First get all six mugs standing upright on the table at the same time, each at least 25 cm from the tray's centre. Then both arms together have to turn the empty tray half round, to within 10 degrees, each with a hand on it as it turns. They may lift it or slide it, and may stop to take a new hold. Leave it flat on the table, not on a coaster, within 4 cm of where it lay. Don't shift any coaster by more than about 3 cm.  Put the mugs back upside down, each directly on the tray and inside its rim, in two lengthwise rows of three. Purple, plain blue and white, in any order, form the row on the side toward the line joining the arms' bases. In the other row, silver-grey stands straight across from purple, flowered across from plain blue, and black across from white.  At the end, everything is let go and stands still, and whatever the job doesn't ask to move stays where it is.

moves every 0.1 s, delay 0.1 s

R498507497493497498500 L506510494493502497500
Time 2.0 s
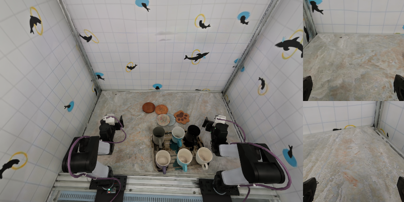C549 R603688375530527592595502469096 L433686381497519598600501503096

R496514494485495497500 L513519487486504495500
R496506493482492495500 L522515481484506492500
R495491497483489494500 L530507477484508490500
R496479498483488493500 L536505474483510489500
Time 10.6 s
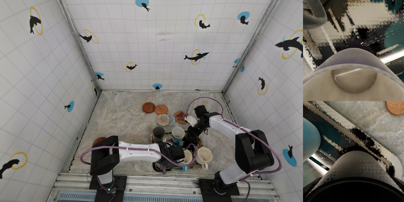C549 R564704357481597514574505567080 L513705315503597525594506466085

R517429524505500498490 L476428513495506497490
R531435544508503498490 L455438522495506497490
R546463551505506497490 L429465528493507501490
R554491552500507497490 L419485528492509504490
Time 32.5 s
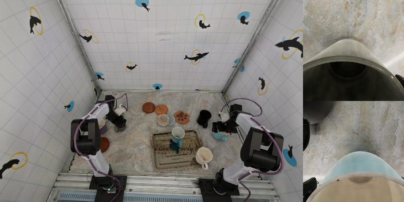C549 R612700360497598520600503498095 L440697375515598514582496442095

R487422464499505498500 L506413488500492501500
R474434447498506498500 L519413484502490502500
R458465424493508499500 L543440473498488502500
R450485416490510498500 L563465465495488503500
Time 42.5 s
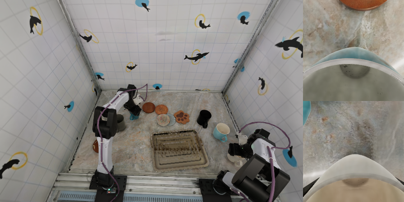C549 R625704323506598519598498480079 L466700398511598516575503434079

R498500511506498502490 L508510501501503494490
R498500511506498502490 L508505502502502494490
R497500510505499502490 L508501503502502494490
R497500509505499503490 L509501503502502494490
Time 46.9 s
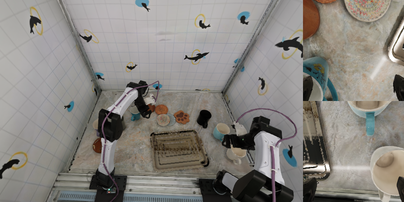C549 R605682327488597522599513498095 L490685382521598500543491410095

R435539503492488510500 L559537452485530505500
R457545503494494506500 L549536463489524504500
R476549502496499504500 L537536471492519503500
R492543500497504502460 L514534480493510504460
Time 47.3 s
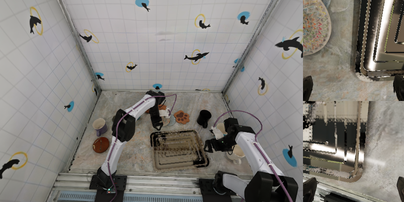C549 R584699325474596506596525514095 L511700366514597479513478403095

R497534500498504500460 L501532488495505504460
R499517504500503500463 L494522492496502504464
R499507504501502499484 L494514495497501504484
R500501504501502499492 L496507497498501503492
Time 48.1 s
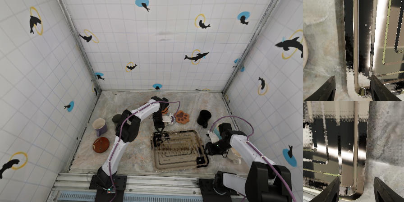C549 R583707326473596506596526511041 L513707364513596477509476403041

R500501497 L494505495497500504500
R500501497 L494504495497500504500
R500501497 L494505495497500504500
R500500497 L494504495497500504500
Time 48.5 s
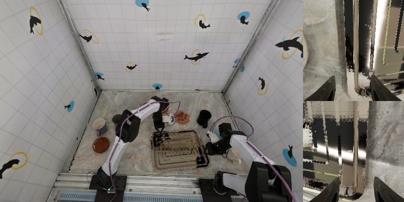C549 R583707325473596506596526511041 L513707364513596477509476403041

R501500498 L494504495497500504500
L493505495497500504500
R501500498 L493504495497500504500
R501509500500501499500 L494518495497500504500
R501517501 L494531495497500505500
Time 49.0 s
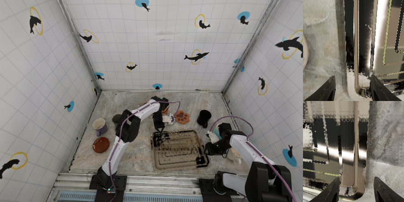C549 R583708325473596506596526510041 L513707364513596477509476403041

R500521500 L493533494497500505500
R500519502 L493529495497500505500
R501513504 L494521496497500505500
R501510505 L494517497498500505500
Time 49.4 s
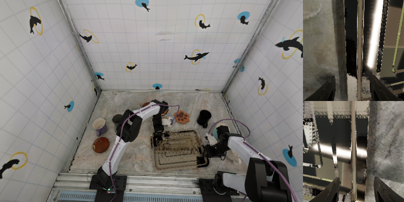C549 R582714324473596504596526509041 L512715363512596476509474404041

R501509503 L493518496497500505500
R501509501500500499500 L493521495497500505500
R501506500 L492521495497500505500
R501506499 L492521495497500506500
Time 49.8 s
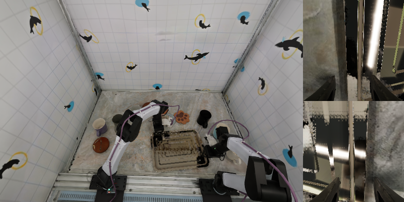C549 R582715324473596505596526509041 L512715363512596476509474404041

R501507499499500499460 L492522494496500506460
R501508499499500499460 L492523494496500506460
R501506498499500499482 L490521493496500506482
R501506497498500499486 L490521494497500507486
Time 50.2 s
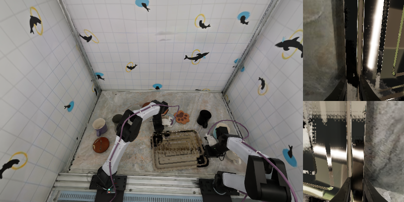C549 R582716325474596506596526509015 L512715363513596476509475404015

R500503498499500499486 L492512495498500506486
R499499499499499500486 L494502497498500504486
L494502497498500504490
L494503497498500504490
L494503497498500504490
L494503497498500504490
L495503497498500504490
L495503497498500504490
L494503497498500504490
L494503497498500504490
L495503497498500504490
L495503497498500504490
L495503497498500504490
L495503497498500504490
L495503497499500504490
L496502497499500504490
L496502497499500504490
R500495501 L498497498500499502490
R500490502500498500490 L500492500501499500490
R499490502 L499492498501498500490
R499492502501497500490 L498493497501497500490
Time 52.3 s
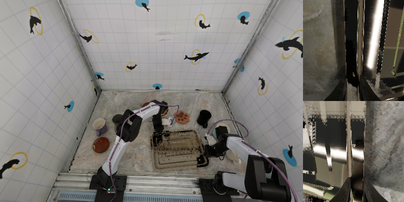C549 R582715325474596505596526509015 L512715363514596475509474404015

R498495502501495501490 L496493495501496500490
R498497503501494501490 L494493493502494500490
R498497504501493501490 L493494491502493500490
R497496505501492501490 L493494491502492499490
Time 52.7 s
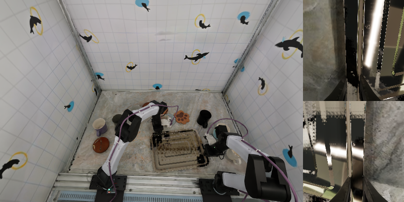C549 R582715325474596503596526512015 L511715361514596475512473404015

R497496507502492500490 L493493492503491499490
R497496509502491500490 L492493491503490499490
R497496510502490500490 L491493490503489499490
R497496511503489500490 L491493489504488499490
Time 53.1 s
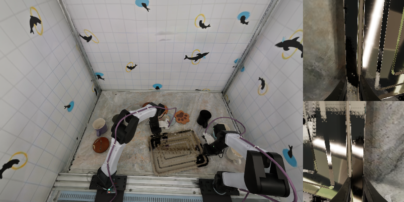C549 R581715326473596500595526519015 L507715357515596475519472406015

R496496512503489501490 L491493488504487499490
R496496513503489501490 L491493488504487498490
R496496514503488500490 L491493488504486498490
R495496514503488500490 L491493488505486498490
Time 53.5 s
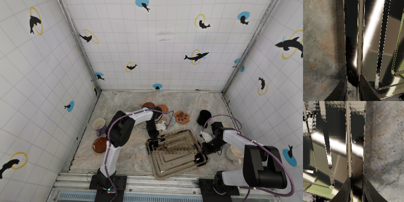C549 R579715329473596496591527531015 L502715350517596476530472409015

R494496514503488500490 L491493488505486499490
R494496514503489501490 L492493489505486499490
R494496514503489501490 L493493489505486499490
R493496514503489500490 L493493489505486499490
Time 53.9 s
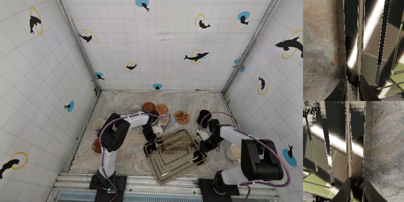C549 R577714332473596494588527540015 L498715345519596478540472413015

R492497513502488500490 L492493487505485499490
R492497513502488500490 L493494487505485499490
R492497513502488500490 L494494487505485499490
R492497512501489500490 L495494488505485499490
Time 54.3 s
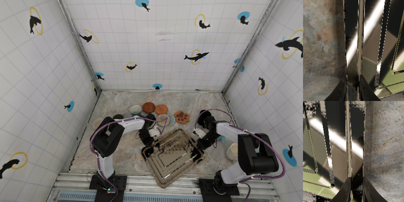C549 R574714336474596492582527551015 L493715339521596480550472418015

R492498512501489500490 L495494487505485499490
R491498511501488500490 L495494487505485499490
R490497511500488500490 L495494486506484500490
R490497511500488500490 L495494486506484500490
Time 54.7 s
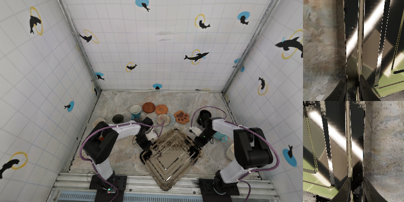C549 R570714340474596489574527561015 L490715332523596482560472425015

R489497512500488500490 L495494487506483500490
R489498509500488499490 L496495485505483500490
R488499507499487499490 L496497482504483500490
R488500505498487499490 L497497479502482500490
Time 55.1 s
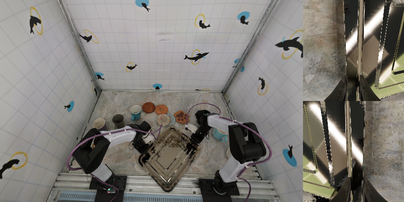C549 R565714345475596488566526571015 L487714327524596489570475433015

R487501503497486498490 L497498477501482499490
R487501501496486498490 L497498475500482499490
R487501498495486498490 L498498474500482499490
R488501496495487497490 L499498474500483499490
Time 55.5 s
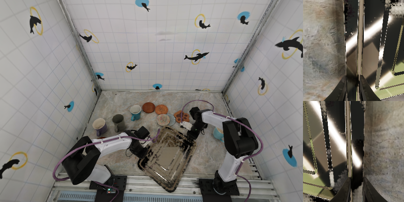C549 R559713351477596487554524580015 L484713322524597495580477444015

R488502494494487497490 L499498475500483498490
R488502493493487496490 L499499475499484498490
R488503491492488496490 L499499476499484498490
R490502491492488495490 L500499477499484498490
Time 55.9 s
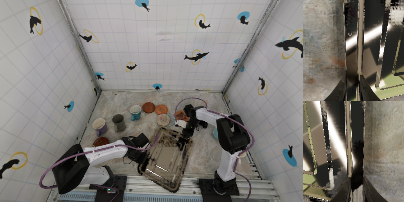C549 R551714356478597485540522589015 L483714314524597500589478459015

R490502490492488495490 L501498479500485498490
R490501490492488495490 L501498480500485498490
R490501490493489495490 L500498482501485498490
R490501491493489495490 L500497483501485498490
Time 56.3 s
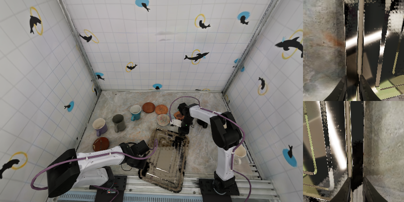C549 R545714359481597482528523593015 L483714307524597502593478472015

R489501491493489495490 L500497485502485498490
R489501492493489495490 L501497486502485498490
R489500493494489496490 L501498488502485498490
R489500494495488496490 L502497489503485498490
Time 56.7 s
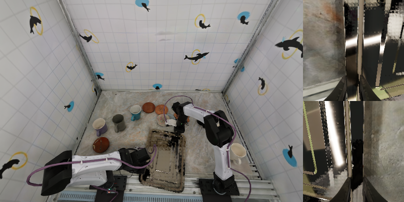C549 R539714360484596479518524595015 L482714302523597504596478482015

R489499495495488496490 L502497490503485498490
R487499497496488496490 L502497491503484498490
R486498498497488497490 L502497493504484498490
R486498499497488497490 L502497494504484498490
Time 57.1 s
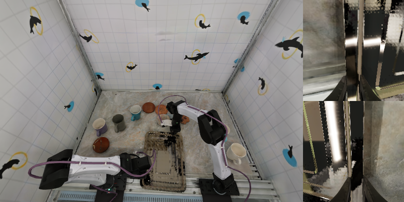C549 R533715360489596475506526596015 L483714296522597506597478494015

R486498500498488497490 L502496496505485498490
R486498501498488498490 L503496497505485499490
R487499501498489498490 L505495498505486498490
R487501501498489498490 L507494497504487498490
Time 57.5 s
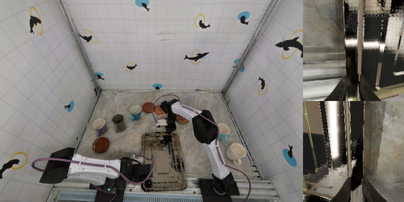C549 R526714362492596474495526597015 L484714293522597510597478504015

R489504499498490498490 L508495496503488497490
R491505498498491497490 L508497496502490497490
R493505498499493498490 L507500498503492498490
R494505499499494498490 L506501500503493498490
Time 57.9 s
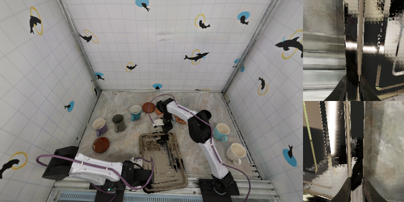C549 R520714363494596473486526595015 L485713290521597512596478514015

R497506499499495498490 L505502501503495498490
R497506500500496498490 L503504502503497499490
R499504500500497498490 L502503503504498499490
R500504500 L501503504504499499490
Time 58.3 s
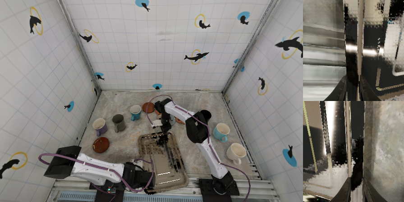C549 R519715363496596472482527595015 L486714289521597512596477518015

R500504500 L500502505504499500490
R500503500 L499502505504500500490
R500503500 L499502505504500500490
R500503500 L499502505504500500490
R500503500 L499502505504500500490
R500504500 L499502505504500500490
R500503500 L499502505504500500490
R500503500 L499502505504500500490
R500503500 L499502505504500500490
R500503500 L499502505504500500490
R500503500 L499502505504500500490
R500499500500499499514 L499499503502500500514
R501495499499500499511 L499497500500500501510
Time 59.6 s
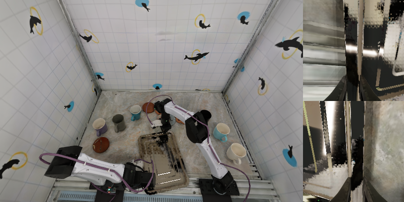C549 R519715363497596472482527594015 L487714288521597512595477518015

R501492499499500499521 L498495500500500501520
R507492498498501498511 L499490501500500500511
R511490497496502497518 L496487502501500501518
R512487496496502497512 L494484503502500502512
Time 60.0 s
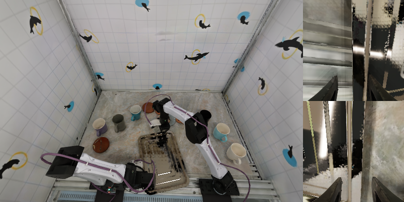C549 R516713363496596474480525595039 L485715288517598511596481518038

R510476499498505498507 L497471502502505501507
R509468500500507499500 L500460501502510500500
R511457495502516499500 L502455513502515500500
R514448488504525499500 L500458526503519503500
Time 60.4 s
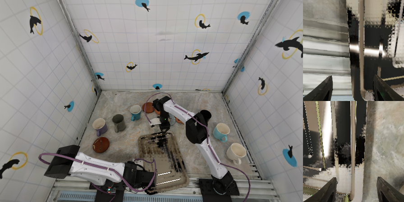C549 R516709363496596474481525595048 L486708287517598510598482513048

R521453475504534497500 L492472538503521507500
R523463468504540497500 L489482540502525509500
R524479464504544497500 L487491539500529511500
R523491464504547498500 L488493538499531510500
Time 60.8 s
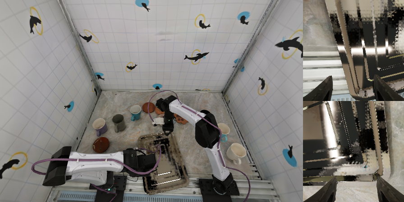C549 R522698353495597476508525597048 L486700299513599508599487499048

R523495464504549500500 L491492539498533507500
R521493465505550501500 L492491540497533505500
R519492466505551503500 L492491542495534503500
R518493465504551504500 L492491543494534502500
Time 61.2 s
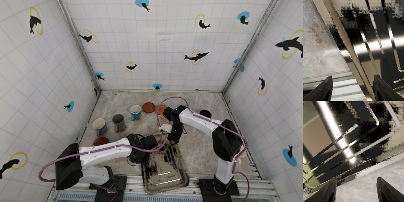C549 R532698337493598479548522585048 L483700313505600501597495476048

R519495464503551504500 L492490544493535499500
R519496463501551504500 L491490543493536498500
R517497466501549507500 L491490545493536494500
R515499468501547509500 L491490546492536492500
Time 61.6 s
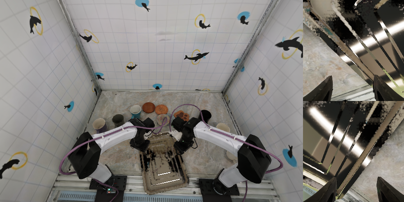C549 R540698322486598486580520557048 L482700329504600491587493451048

R512510474501539509500 L492491552494534489500
R509520479501531508500 L494492556496533487500
R506527488499522505492 L493503548498527488500
R503528496499515503492 L493514539499521489500
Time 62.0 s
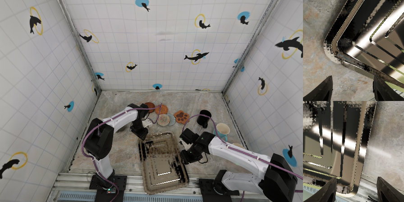C549 R546702310479597491593522529046 L480700349510598483570481431048

R497517504501510504500 L494521516497515493492
R495509507502507504500 L497522505498510496492
R495504507502505504500 L501512502501506497500
R497503505502505503500 L501505501501503497500
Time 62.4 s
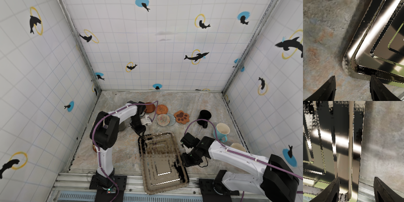C549 R547707309478597492595523522041 L478707355512597477558474423041

R499503503501504502500
R500503503501504502500
R501503503501504502500 L499501499
R500503503501504502500 L498501499
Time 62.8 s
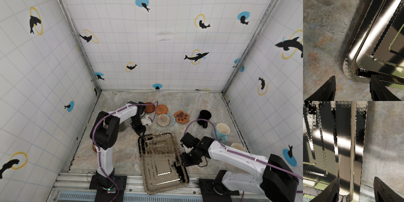C549 R546707309478597493595524522041 L479707355513597478556474422040

R501503503501504502500 L498501498
R501503503501504502500 L498501499
R501503502501504502500 L498501498
R501503502501504502500 L498501498
R500503503501504502500 L498501498
R500502503501504502500 L498501498
R500502503501504502500 L498501499
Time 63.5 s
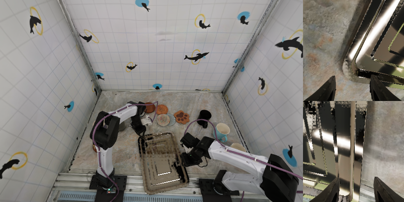C549 R546707309478597493595524521041 L479707355514597478556474421040

R500502503501504502500 L498500499
R500502503501504502500
R500502503501504502500
R501502503501503502500
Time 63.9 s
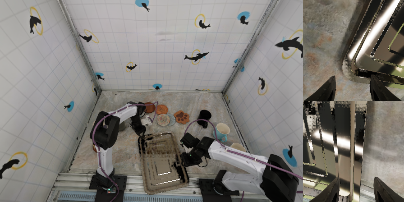C549 R546707309477597493595524521041 L479708355514596477556474422040

R500500502
R499499502
R499498502
R499498502
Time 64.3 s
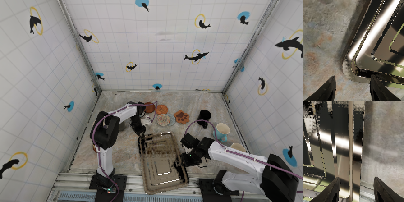C549 R546708309477597493595524520041 L479708355514596477556473422040

R500498501
R500498501
R497507502501502501500 L501508501501501500500
R494517503501503501500 L503516502502501500500
R495521502 L504519502
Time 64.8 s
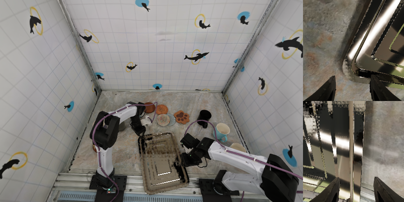C549 R546710309476597494595524518041 L478709354514596477556473422040

R495520501 L504518503502502501500
R495514503 L504516504
R494510504 L503514504
R497509503 L502513502
